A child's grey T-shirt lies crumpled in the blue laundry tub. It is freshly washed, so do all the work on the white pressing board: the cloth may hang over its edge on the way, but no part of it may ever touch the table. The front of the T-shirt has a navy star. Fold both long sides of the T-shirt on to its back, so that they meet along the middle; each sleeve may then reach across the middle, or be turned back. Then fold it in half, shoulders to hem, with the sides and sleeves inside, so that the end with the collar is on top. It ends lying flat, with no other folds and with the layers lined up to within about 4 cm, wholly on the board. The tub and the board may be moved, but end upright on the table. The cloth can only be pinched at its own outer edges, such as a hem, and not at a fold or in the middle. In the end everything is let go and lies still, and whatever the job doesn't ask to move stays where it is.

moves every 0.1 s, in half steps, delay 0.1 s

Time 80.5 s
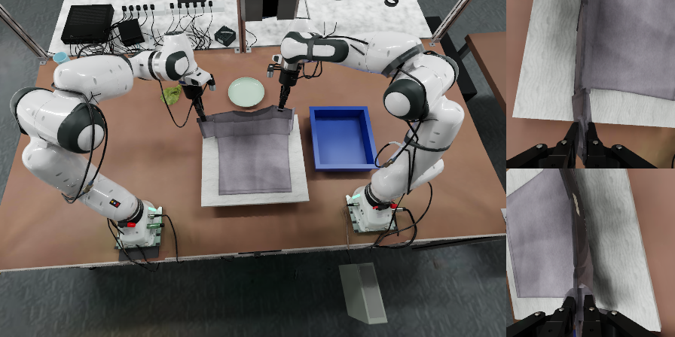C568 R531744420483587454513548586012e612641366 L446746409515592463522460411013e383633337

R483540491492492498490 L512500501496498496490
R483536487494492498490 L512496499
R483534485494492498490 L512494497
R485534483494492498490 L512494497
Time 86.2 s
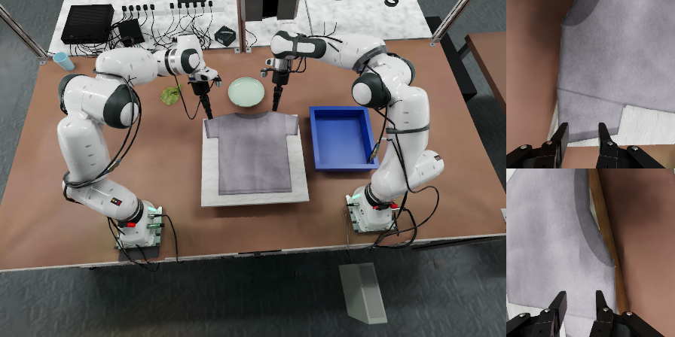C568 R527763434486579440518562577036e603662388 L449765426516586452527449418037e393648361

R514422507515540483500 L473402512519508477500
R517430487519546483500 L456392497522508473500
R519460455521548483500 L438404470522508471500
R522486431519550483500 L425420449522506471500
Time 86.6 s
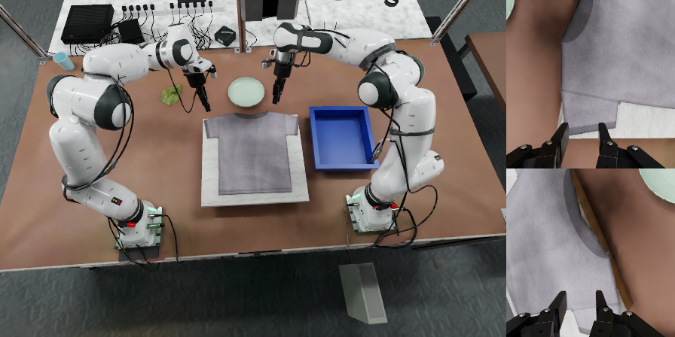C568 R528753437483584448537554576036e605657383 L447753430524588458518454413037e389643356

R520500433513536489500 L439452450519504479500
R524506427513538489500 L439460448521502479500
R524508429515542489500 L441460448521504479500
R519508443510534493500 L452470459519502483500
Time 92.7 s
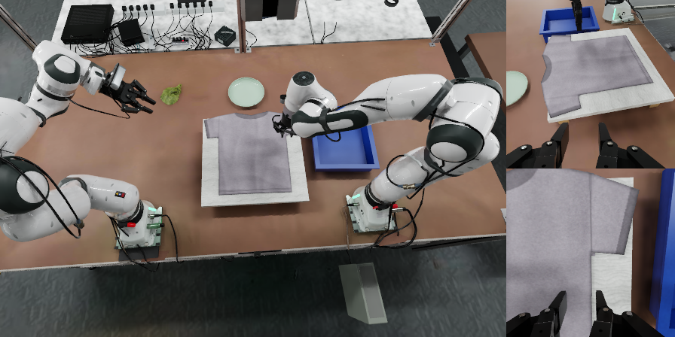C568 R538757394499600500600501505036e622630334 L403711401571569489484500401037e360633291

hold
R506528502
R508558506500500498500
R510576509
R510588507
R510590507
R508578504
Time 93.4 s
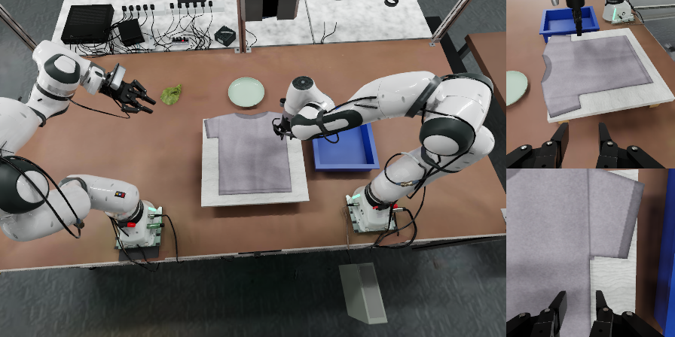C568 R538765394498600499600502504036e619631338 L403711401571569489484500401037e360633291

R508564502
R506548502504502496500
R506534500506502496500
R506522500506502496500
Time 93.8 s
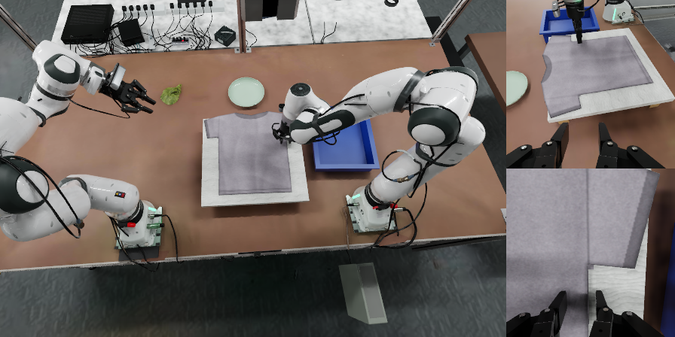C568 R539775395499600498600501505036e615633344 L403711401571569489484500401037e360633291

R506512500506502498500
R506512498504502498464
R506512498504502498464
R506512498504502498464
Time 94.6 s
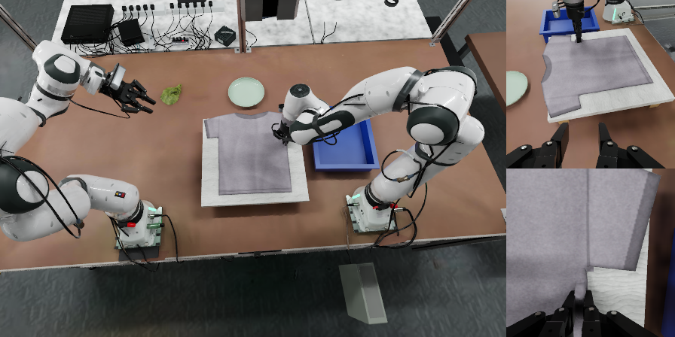C568 R538774395499600499600501506012e615633345 L403711401571569489484500401037e360633291

R508514496
R508514496
R508512494
R508512494
R506476494500502492490
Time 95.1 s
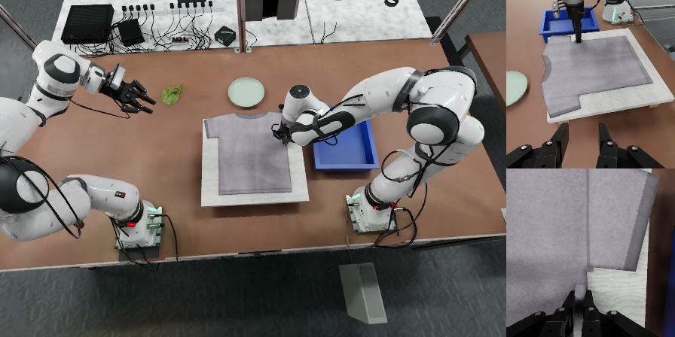C568 R538775395499600501600501505012e615633345 L403711401571569489484500401037e360633291

R504440494501502488490
R494408496501502480490
R480378499503500476490
R460370500506500472490
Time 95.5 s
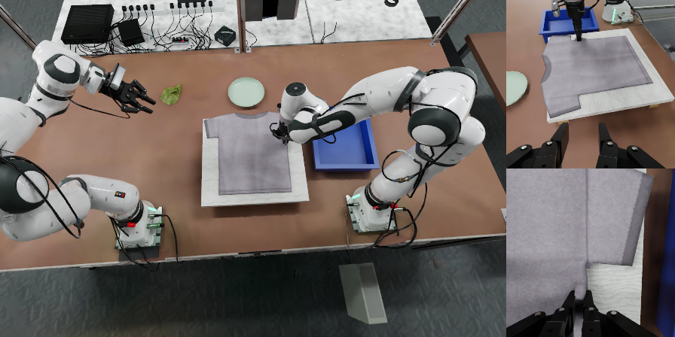C568 R538768395507600499600493505012e615633343 L403711401571569489484500401037e360633291

R444374499506500468490
R426402498504502466490
R412430497502502466490
R420466499500502474490
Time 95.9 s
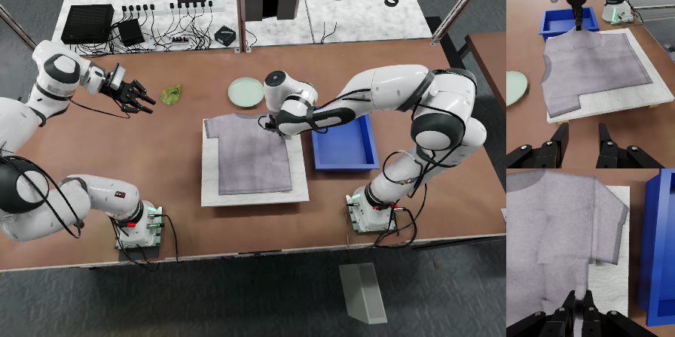C568 R531752394520598503598480505012e614633343 L403711401571569489484500401037e360633291

R414496503498502472490
R410512505498502468490
R422512503498502472490
R414522501498502472490
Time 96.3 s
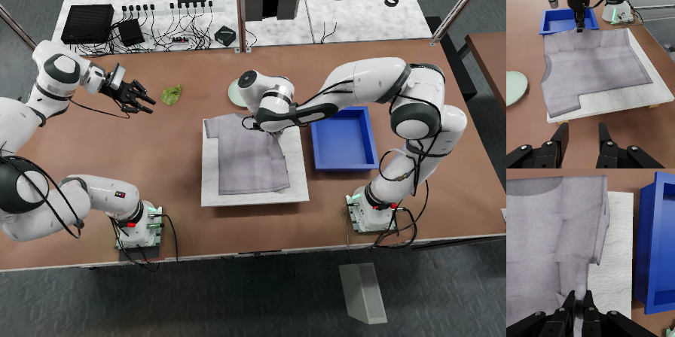C568 R521750394533594503594466505012e603639353 L403711401571569489484500401037e360633291

R412530501500502468490
R428524502500502472490
R430540500502502470490
R434554504502502468490
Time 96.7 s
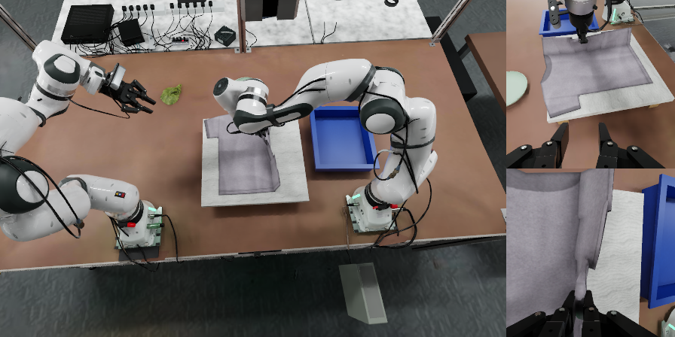C568 R511755393546589502589454505012e588652362 L403711401571569489484500401037e360633291

R450542505504502472490
R454542503503502476490
R462538502503502480490
R468532502503502482490
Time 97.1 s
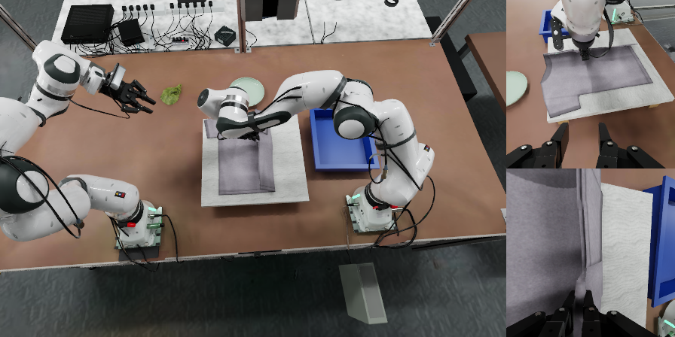C568 R505763393557582503582443505012e575666365 L403711401571569489484500401037e360633291

R466538500503502486490
R472534498503502490525
R474530498502500496525
R478524499502500498525
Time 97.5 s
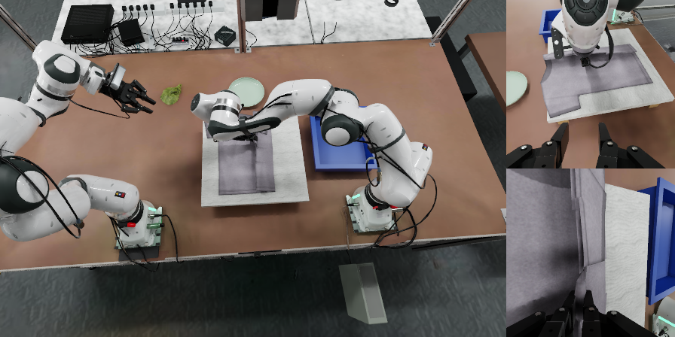C568 R503766393563578502578437504016e569676365 L403711401571569489484500401037e360633291

R484512499502500498515
R488498501
R488488499
R492486498
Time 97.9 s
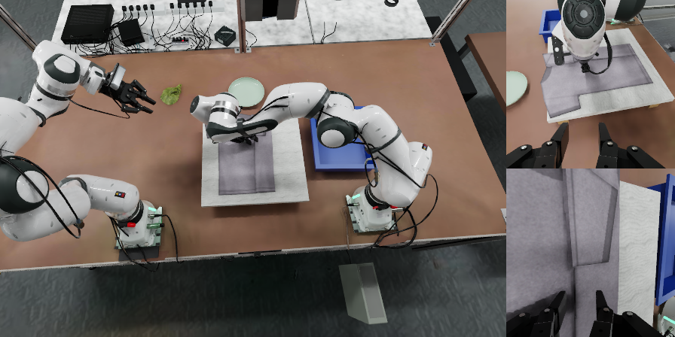C568 R501770394563578501578437504037e567679365 L403711401571569489484500401037e360633291

R498488496
R502496498
R504502500
R504504502
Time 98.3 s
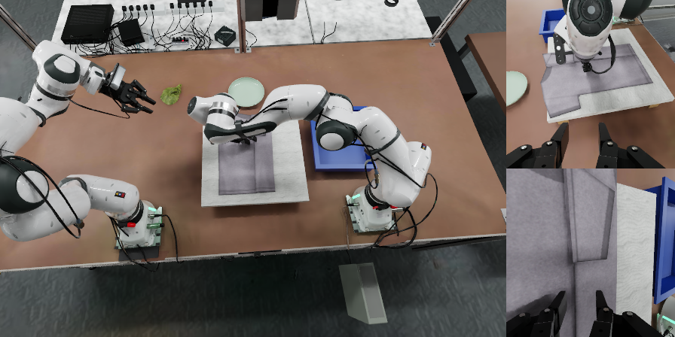C568 R500768393563577503577437503037e566680363 L403711401571569489484500401037e360633291

R504504502
R486468501499500516500
R470432500498500532500
R444424499497500546500
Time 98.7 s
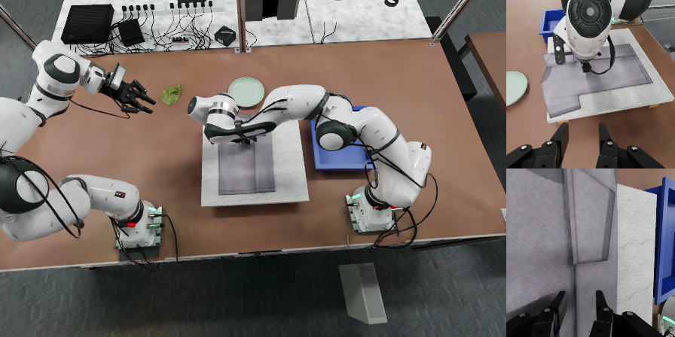C568 R498767394560580504580440503037e567678364 L403711401571569489484500401037e360633291

R434424490495500552500
R431446482493500552500
R429470478493500552500
R451490475494500538500
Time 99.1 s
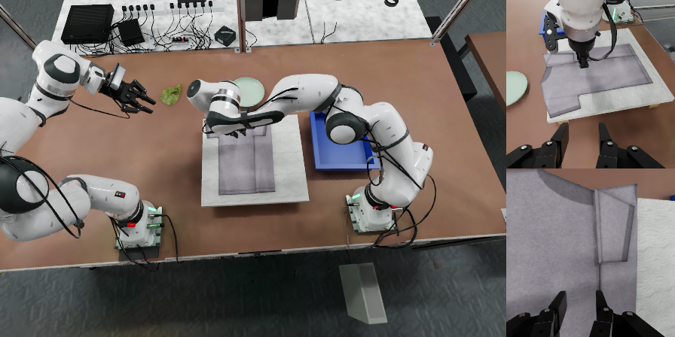C568 R485758396539592504592460503037e571671364 L403711401571569489484500401037e360633291

R451498475494500534500
R449498475494500532500
R445496475492502534500
R467492476492502526500
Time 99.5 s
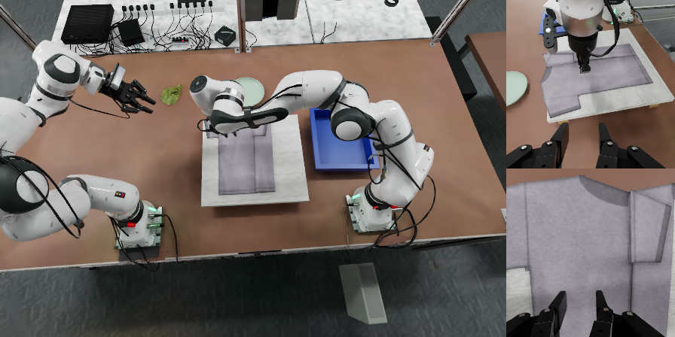C568 R473758395521598504598479504037e574667365 L403711401571569489484500401037e360633291

R475490478493502522500e524466495
R479488479493502520500
R481486481495502518500
R485486483497500516500
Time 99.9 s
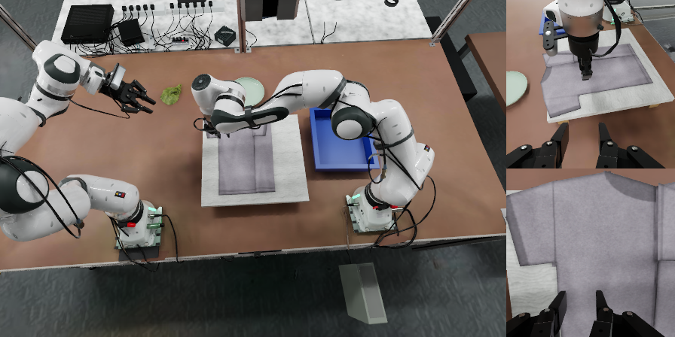C568 R466759395511599502599489504037e575667366 L403711401571569489484500401037e360633291

R491488485497500514500
R493488484497500514500
R495488484495500512500
R497488486495500512500
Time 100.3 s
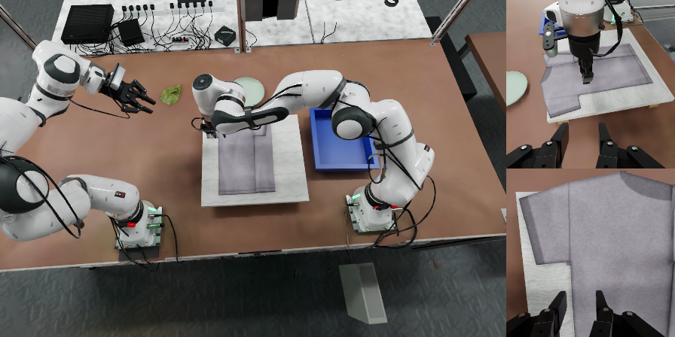C568 R462759394505600503600494504037e575667366 L403711401571569489484500401037e360633291

R499488486495500512500
R503488486495500510500
R511490487496500508500
R515490487496500506500
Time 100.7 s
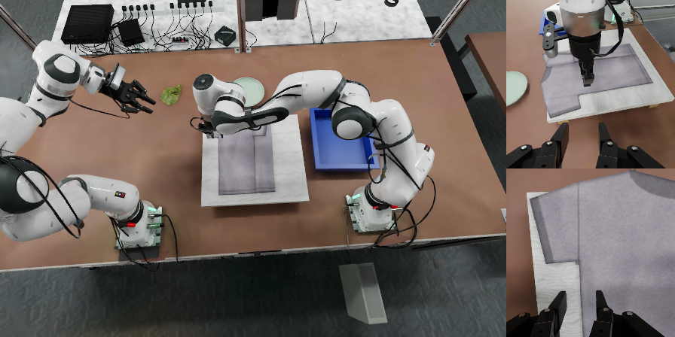C568 R460758394502600503600498504037e575667366 L403711401571569489484500401037e360633291

R517488487
R517488487
R517486487
R521490487
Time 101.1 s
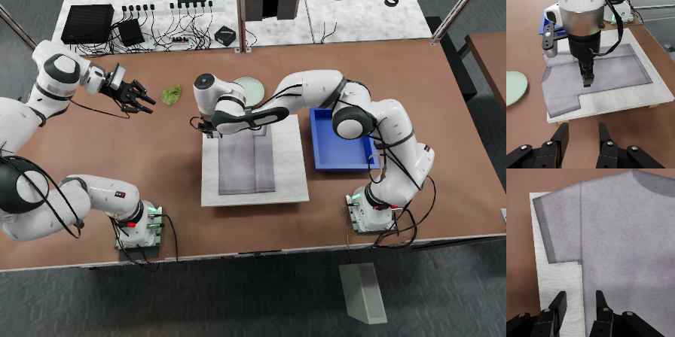C568 R459758394500600502600500503037e575666366 L403711401571569489484500401037e360633291

R523500485
R521512483
R513520483
R505520488
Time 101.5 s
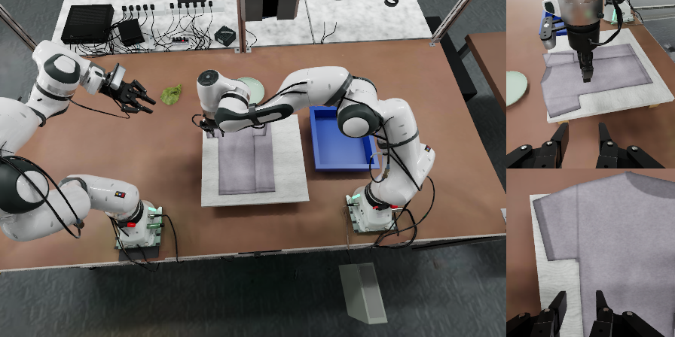C568 R462755394499600501600501503037e578663365 L403711401571569489484500401037e360633291

R498512494
R494504500
R492500502
R492498502
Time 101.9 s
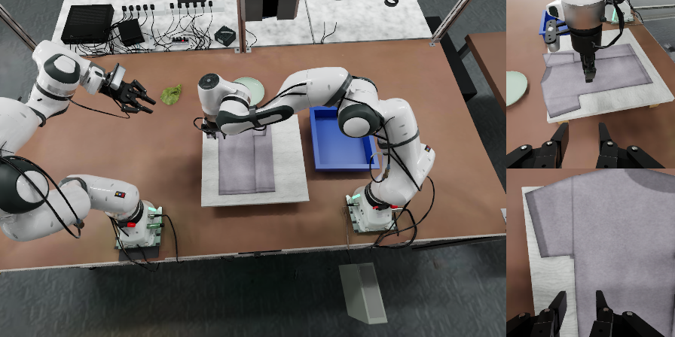C568 R463757392500600501600500504037e578662365 L403711401571569489484500401037e360633291

R492498502
R492498502
R492498502
R494500502
R494502502
R496504500
R496504500
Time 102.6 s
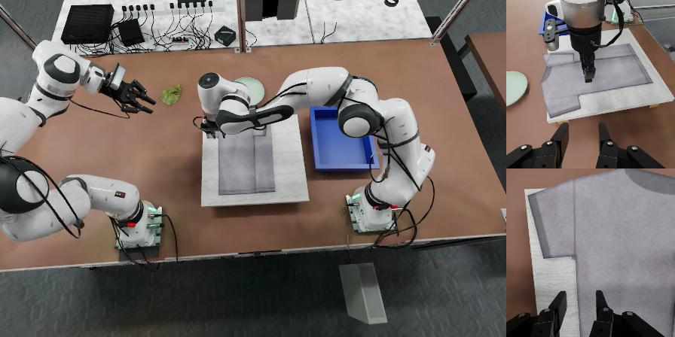C568 R462756393500600501600500504037e578662365 L403711401571569489484500401037e360633291

R498504498
hold
hold
hold
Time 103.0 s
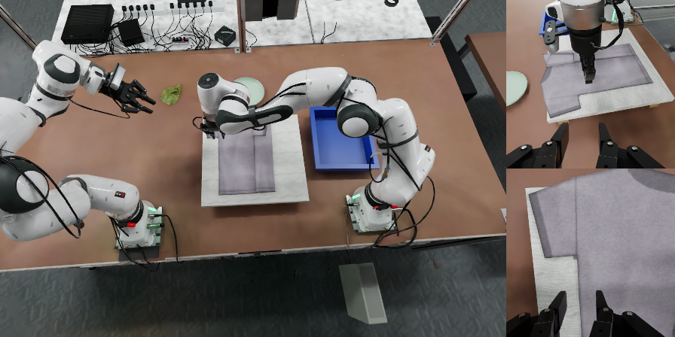C568 R462757392499600500600501504037e578663365 L403711401571569489484500401037e360633291

hold
hold
hold
hold
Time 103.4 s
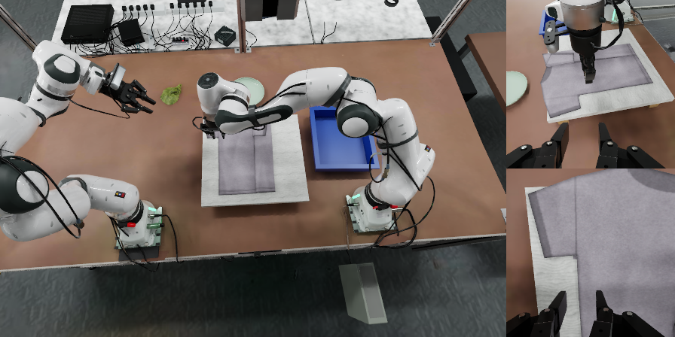C568 R462757392500600500600500504037e578663366 L403711401571569489484500401037e360633291

hold
R498524506486500497500
R493546512472500498500
R487566513464500498500
R483576517462500500500
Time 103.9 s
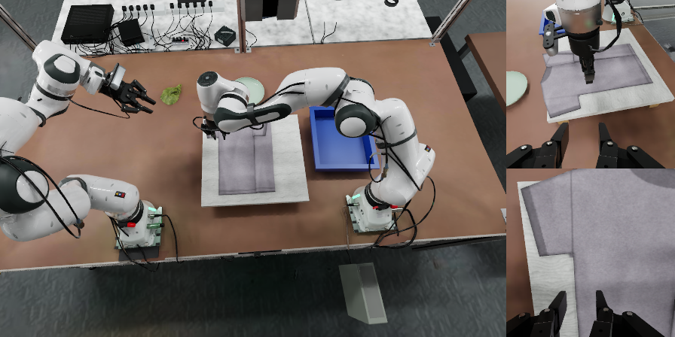C568 R463760393502600492600498504037e576668368 L403711401571569489484500401037e360633291

R482578507472500502500
R482570497482500503500
R485554487490500503500
R487538483494500504500
